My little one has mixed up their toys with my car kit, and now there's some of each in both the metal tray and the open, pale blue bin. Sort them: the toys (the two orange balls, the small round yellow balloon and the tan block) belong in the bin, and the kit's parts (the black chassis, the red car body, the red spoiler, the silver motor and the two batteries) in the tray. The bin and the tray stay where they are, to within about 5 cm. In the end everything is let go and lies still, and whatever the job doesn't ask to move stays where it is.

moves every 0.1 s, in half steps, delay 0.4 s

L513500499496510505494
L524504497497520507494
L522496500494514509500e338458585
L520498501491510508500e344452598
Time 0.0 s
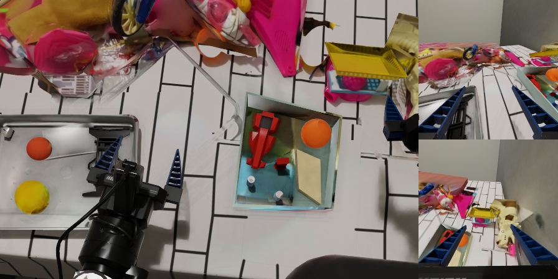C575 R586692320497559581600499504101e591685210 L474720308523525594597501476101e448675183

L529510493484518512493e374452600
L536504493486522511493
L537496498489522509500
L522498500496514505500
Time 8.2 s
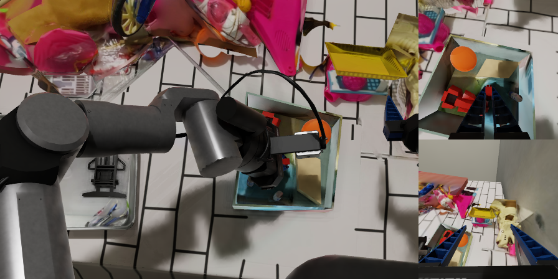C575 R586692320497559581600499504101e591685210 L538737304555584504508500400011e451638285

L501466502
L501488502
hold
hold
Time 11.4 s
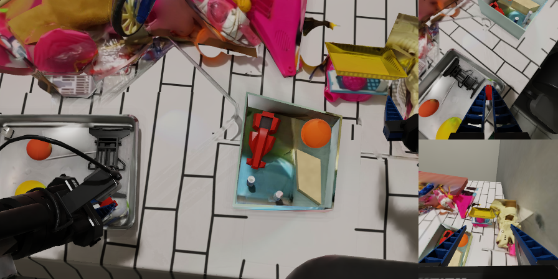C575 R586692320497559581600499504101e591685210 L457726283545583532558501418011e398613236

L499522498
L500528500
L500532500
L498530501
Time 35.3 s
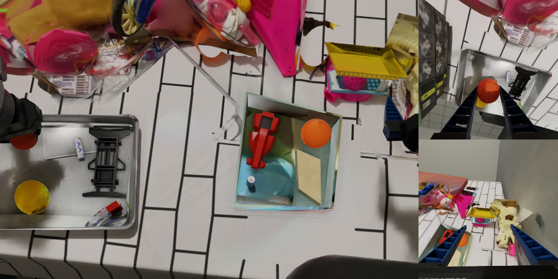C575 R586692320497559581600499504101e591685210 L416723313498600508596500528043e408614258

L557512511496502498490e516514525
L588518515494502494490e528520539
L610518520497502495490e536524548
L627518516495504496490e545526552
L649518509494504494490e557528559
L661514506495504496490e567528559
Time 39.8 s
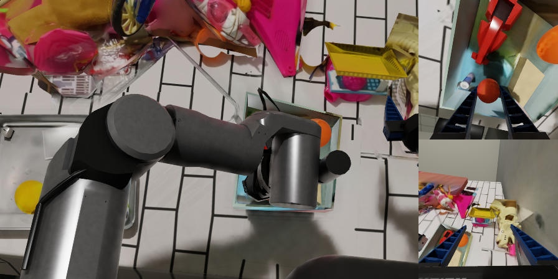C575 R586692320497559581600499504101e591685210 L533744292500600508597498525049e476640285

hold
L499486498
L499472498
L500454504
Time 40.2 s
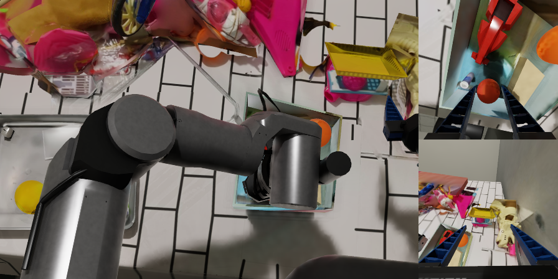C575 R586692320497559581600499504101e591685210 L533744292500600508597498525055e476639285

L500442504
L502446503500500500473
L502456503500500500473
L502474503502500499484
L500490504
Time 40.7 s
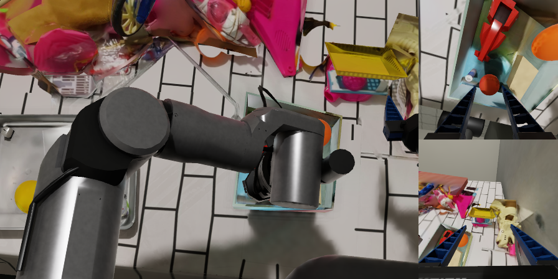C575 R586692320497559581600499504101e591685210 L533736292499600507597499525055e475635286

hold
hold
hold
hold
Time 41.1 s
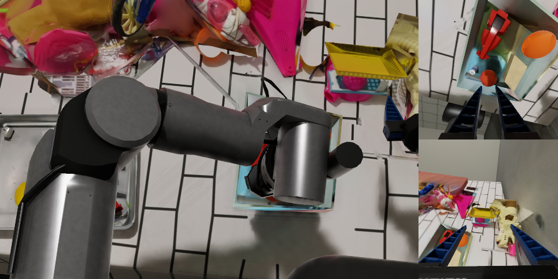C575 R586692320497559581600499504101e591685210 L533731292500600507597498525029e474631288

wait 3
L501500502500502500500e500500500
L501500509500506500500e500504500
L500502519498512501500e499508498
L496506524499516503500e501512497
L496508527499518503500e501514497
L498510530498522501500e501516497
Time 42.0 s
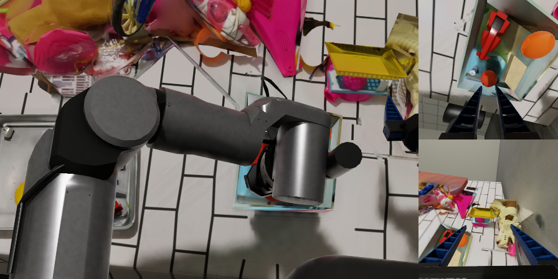C575 R586692320497559581600499504101e591685210 L533730293500600508597498523029e473632287

L493510533497524502500e500518496
L489512531495526503500e501520494
L488512529495524503500e501520494
L485512529495522503500e501520494
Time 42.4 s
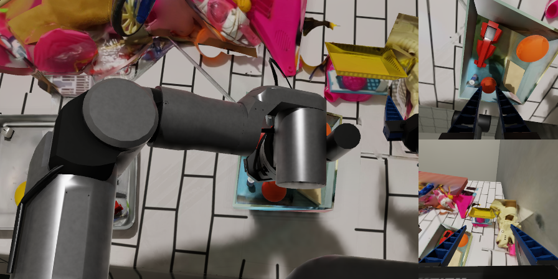C575 R586692320497559581600499504101e591685210 L532731298500600508599500510029e473633287

L484514522495522503500e500518496
L483514518497520502500e500516496
L487512513496516500500e500514496
L488508510496512500500e501510497
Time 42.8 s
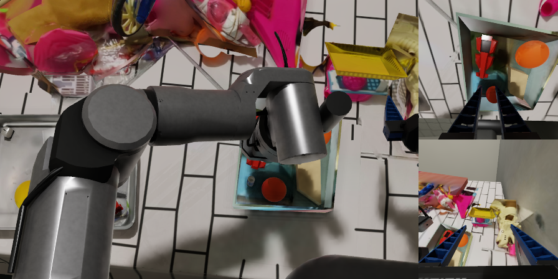C575 R586692320497559581600499504101e591685210 L529733307499600505599502488029e473637286

L493506504497506502500e502506499
L499504498e503504498
L501502494
hold
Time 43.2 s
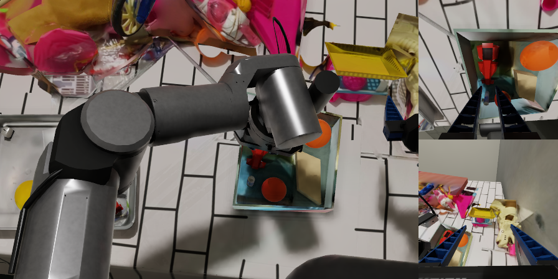C575 R586692320497559581600499504101e591685210 L526735310498600504597502475029e473640286

hold
hold
hold
hold
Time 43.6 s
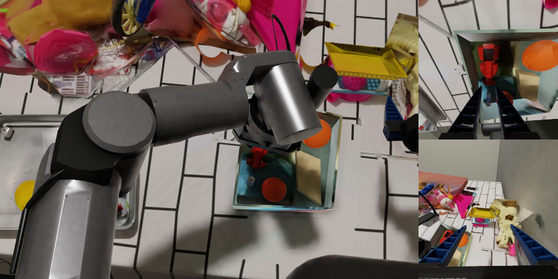C575 R586692320497559581600499504101e591685210 L526736310498600503597503474029e473641285

L499512498
L501524497
L500528496499502498500
L499528498
L498530501
L501530497
L501518497
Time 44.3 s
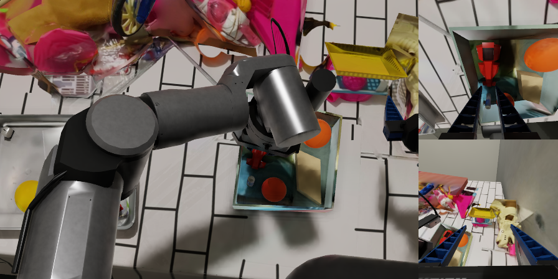C575 R586692320497559581600499504101e591685210 L526739310498600502596502473029e474643285

L500514500
L501516502
L500516500
L500512500
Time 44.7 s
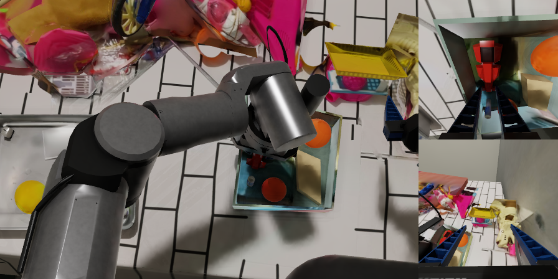C575 R586692320497559581600499504101e591685210 L526744309498600502596502473029e475645283

L498508501501500502493
L496504500501500502493
L497502499500498500486
L500502500500500500487
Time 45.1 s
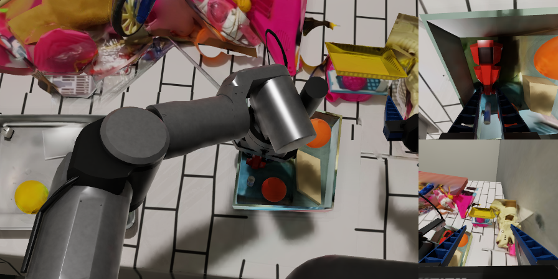C575 R586692320497559581600499504101e591685210 L526746310499600502596502473028e476647283

L498500501500500500490
L498500501500500500493
L500500500500500500493
L500480500
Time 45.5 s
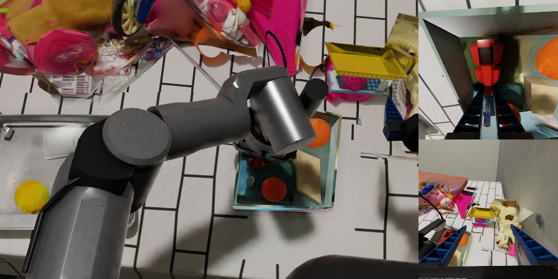C575 R586692320497559581600499504101e591685210 L526747310498600502596503474017e477647282

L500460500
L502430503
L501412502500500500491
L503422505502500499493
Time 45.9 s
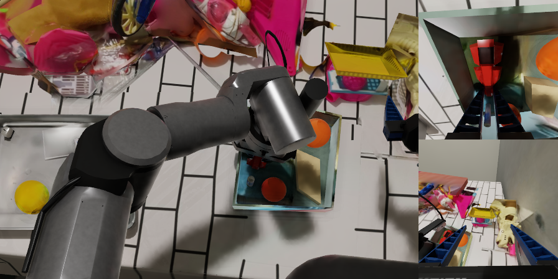C575 R586692320497559581600499504101e591685210 L526746309498600502596503474017e476645283

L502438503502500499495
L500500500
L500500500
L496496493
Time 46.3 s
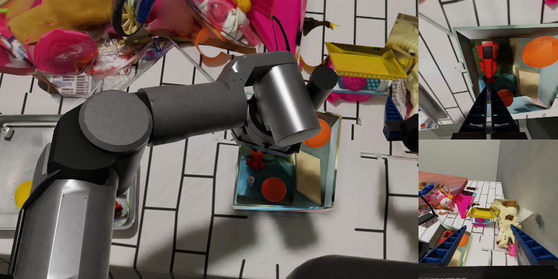C575 R586692320497559581600499504101e591685210 L526731310498600503597503474000e472639286

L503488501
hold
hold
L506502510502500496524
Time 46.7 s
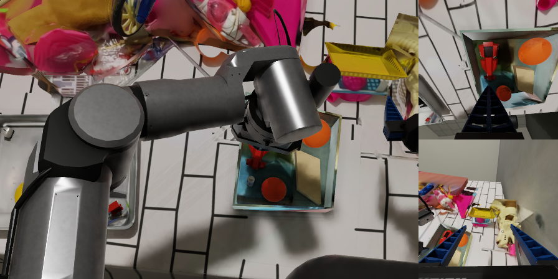C575 R586692320497559581600499504101e591685210 L526729309498600503597503474000e471637287

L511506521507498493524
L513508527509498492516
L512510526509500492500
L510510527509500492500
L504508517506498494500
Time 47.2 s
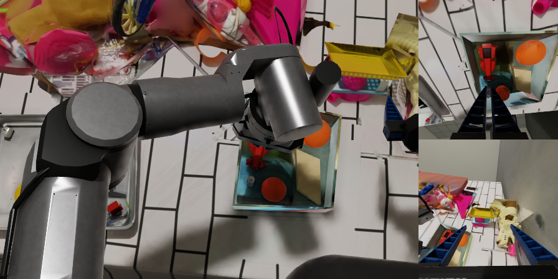C575 R586692320497559581600499504101e591685210 L527729311500600504597501474014e470637287

L504510517506498494500
L509512518507500493500
L510514520508500495500
L507512519507498496500
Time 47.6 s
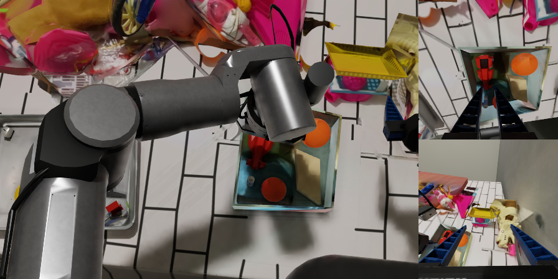C575 R586692320497559581600499504101e591685210 L529731316506599510597497475023e469638286

L507512515504498495500
L507512515504500495500
L506510513504500495500
L506508510504500495500
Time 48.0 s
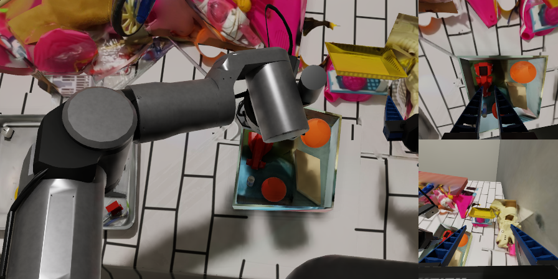C575 R586692320497559581600499504101e591685210 L531733320510598516597494475023e469639286

L505510508
L503512508503500498500
L503512505
L502510503
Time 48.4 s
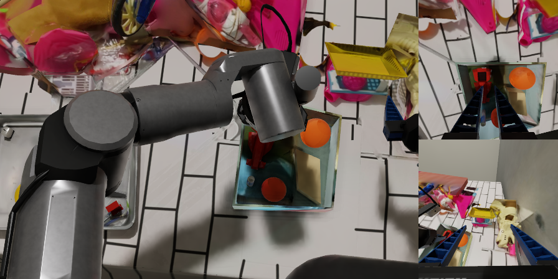C575 R586692320497559581600499504101e591685210 L533735322514597519596491475023e469641286

L505508504502500499500
L505510504503500498500
L502510503
L502510503502500499500
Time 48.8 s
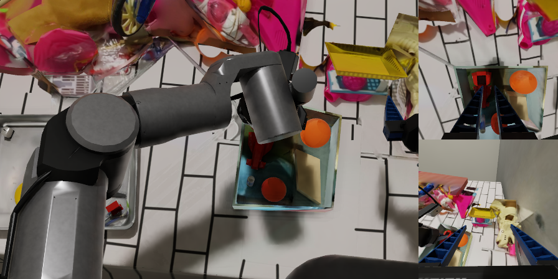C575 R586692320497559581600499504101e591685210 L533737324515597520596490475023e469642285

L503510505
L502510503501500497500
L505510504502500496500
L503510505
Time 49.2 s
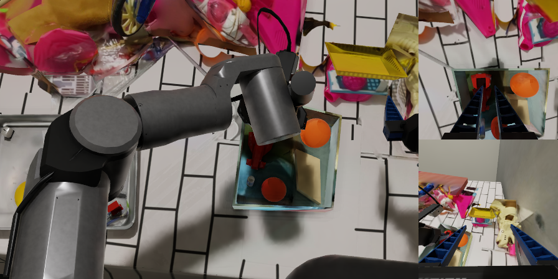C575 R586692320497559581600499504101e591685210 L534738325516596522596489475023e469643285

L500508504
L501504502
hold
hold
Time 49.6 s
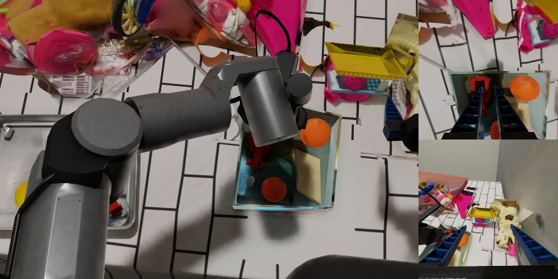C575 R586692320497559581600499504101e591685210 L534740326518596523596488475023e469644284

hold
hold
L501506497
L501508497
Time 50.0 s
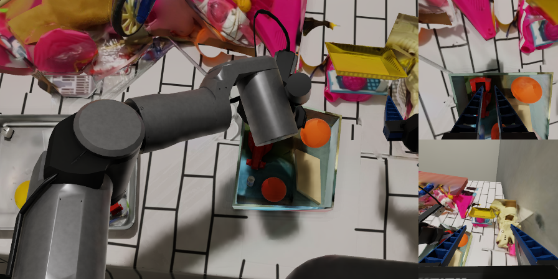C575 R586692320497559581600499504101e591685210 L534740327518596523596488475023e470645284

L499510498
L500506500
L500506500
L501508502
L498508501
L498508501
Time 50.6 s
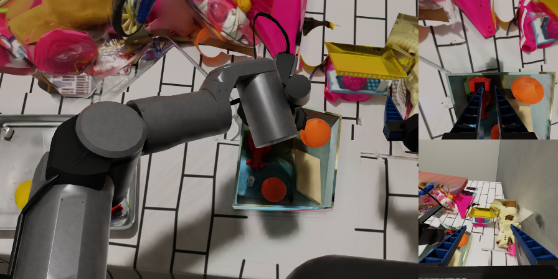C575 R586692320497559581600499504101e591685210 L535742326518596523596488475023e470646284

L498508501
L500508500
L500508500
L500506500
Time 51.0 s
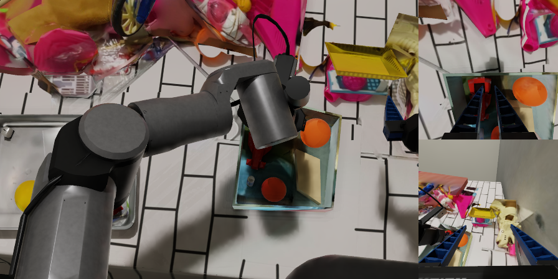C575 R586692320497559581600499504101e591685210 L535743326518596523596488475023e471647283

hold
hold
hold
L499502503503500501500
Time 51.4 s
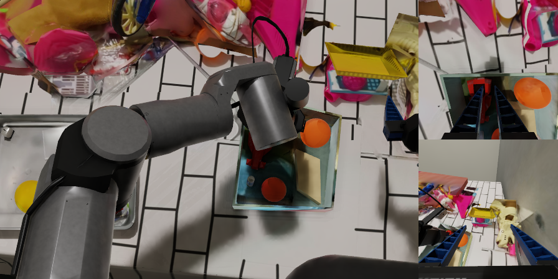C575 R586692320497559581600499504101e591685210 L535745326518596523596488475023e471647283

L499504503
L501504497
L500504500
L498504501
L500506500
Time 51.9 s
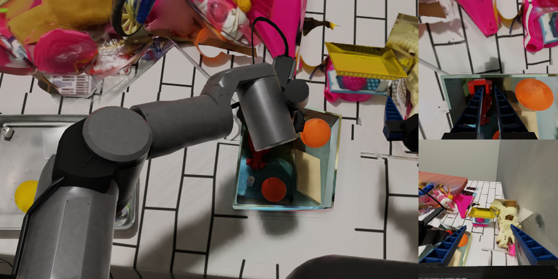C575 R586692320497559581600499504101e591685210 L534745326518595524596488475023e471648283

hold
hold
hold
hold
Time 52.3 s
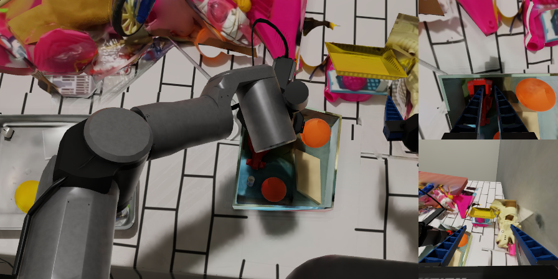C575 R586692320497559581600499504101e591685210 L535746326518595524596488475023e471648283

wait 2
L498494501500500496500
L497488502498500494500
L495490503500500496477
L501494502499500498477
L502498499499500498489
L500498500500500500490
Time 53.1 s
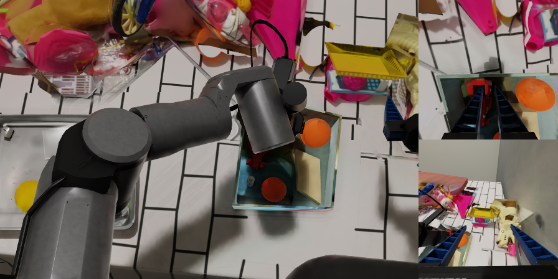C575 R586692320497559581600499504101e591685210 L534746326520595524596486475023e471648283

L500498500500500500490
hold
hold
hold
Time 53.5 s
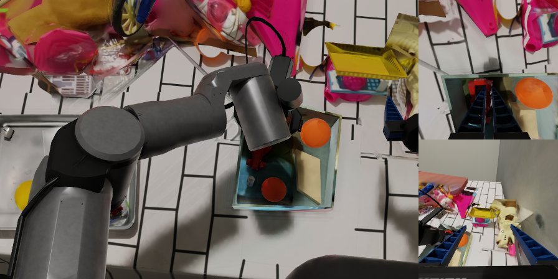C575 R586692320497559581600499504101e591685210 L534745326521595524596485475011e469648283

hold
hold
hold
L500496500
L500494500
L500496500
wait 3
L500476500
L500452500
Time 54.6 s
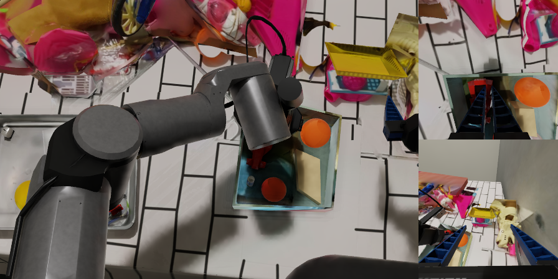C575 R586692320497559581600499504101e591685210 L534744326521595524596485475011e468646284

L504434502
L503430501
L502432503
L502436503
L501462502
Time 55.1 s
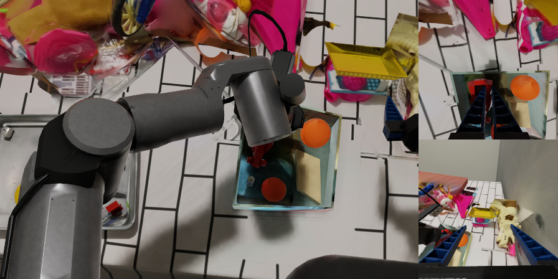C575 R586692320497559581600499504101e591685210 L534736326520595523596486475011e466642285

L501488502
hold
hold
hold
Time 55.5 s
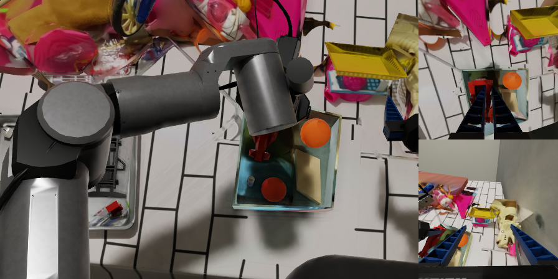C575 R586692320497559581600499504101e591685210 L534724327521595524596485475011e463636287

L489504505500496500490e493500500
L457508518503490501490e474494500
L413514534504484502490e447488498
L367520545505476504490e425482494
L331524544505468504490e405474485
L302524532503462505490e394468475
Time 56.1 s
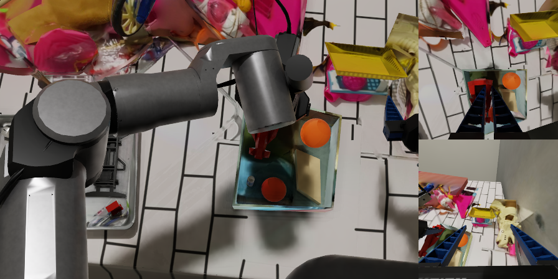C575 R586692320497559581600499504101e591685210 L531725328520595525596485478011e459635287

L283522513502458503490e388462462
L276520491501458502490e387458449
L274516466498456501490e392456439
L286508445497454499490e403454429
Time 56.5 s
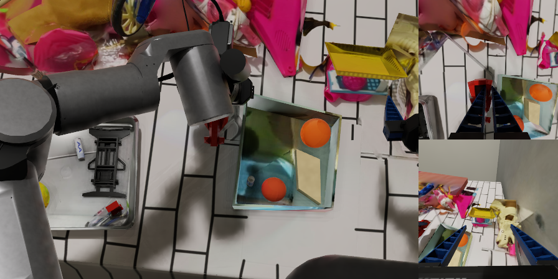C575 R586692320497559581600499504101e591685210 L504728336513594531599487496011e445631284

L310504429497456499490e416454425
L341500422496462498490e432460427
L376498425497468495490e449466435
L412496440498474497490e465474449
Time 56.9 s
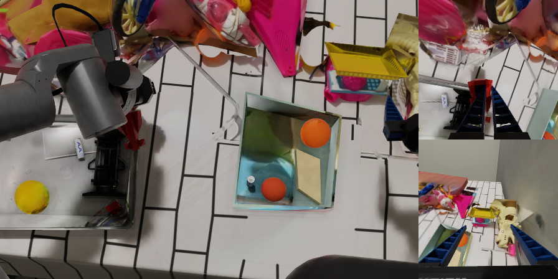C575 R586692320497559581600499504101e591685210 L453731331501594534594487533011e421621272

L450498463499484498490e481486470
L484500486e492494488
L498502497
hold
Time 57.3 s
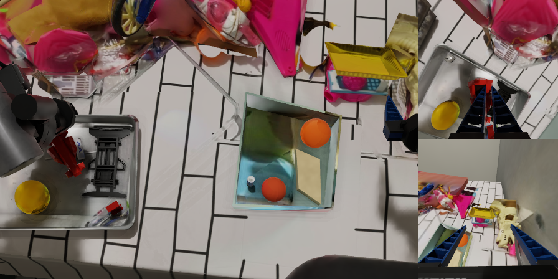C575 R586692320497559581600499504101e591685210 L425730317495595531582486555011e409614260

hold
hold
L502512499
L502524499
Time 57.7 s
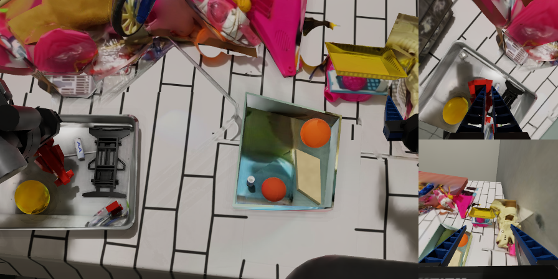C575 R586692320497559581600499504101e591685210 L423730315495595531580485558011e408613257

L499530498
L497530499
L500524500e494530494
L500524500e492534491
L500528500
L499530498
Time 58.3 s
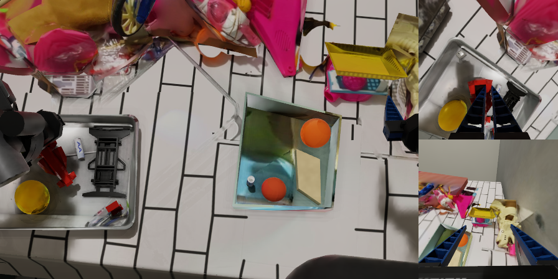C575 R586692320497559581600499504101e591685210 L423736315495595531580485557011e408616258

L503530501
L501518502
L501512502
L499512503e498518494
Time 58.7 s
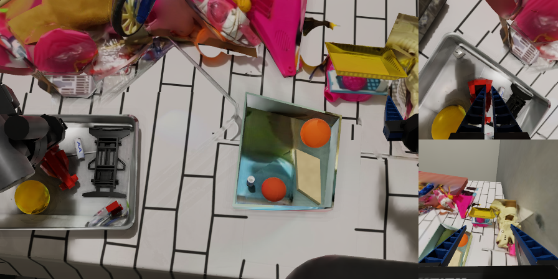C575 R586692320497559581600499504101e591685210 L423741315495595531581485557011e408621258

L501512502e498518494
L500510500
L501506502500502500514
L501502502500502500511
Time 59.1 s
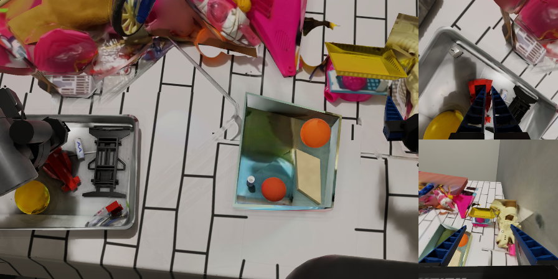C575 R586692320497559581600499504101e591685210 L423744315495595531581485557011e408624259

L500500500500500500508
hold
hold
hold
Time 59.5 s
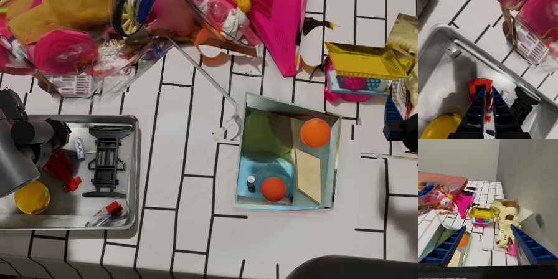C575 R586692320497559581600499504101e591685210 L423745315495595531581485557020e408626258

L500484500
L500468500
L499452503
L499444503
L500446504502500499540
L500450504502500499540
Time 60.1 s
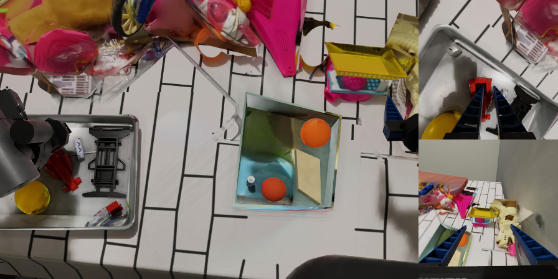C575 R586692320497559581600499504101e591685210 L423742315495595531581486557020e407623258

L501472502500500500540
L500490504500500500528
L503498501500500500516
L501498502500498500505
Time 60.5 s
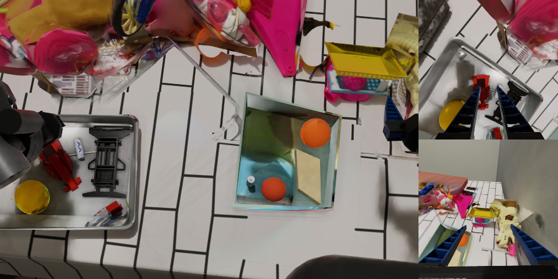C575 R586692320497559581600499504101e591685210 L423733315495595531581485557044e406618255

hold
hold
hold
hold
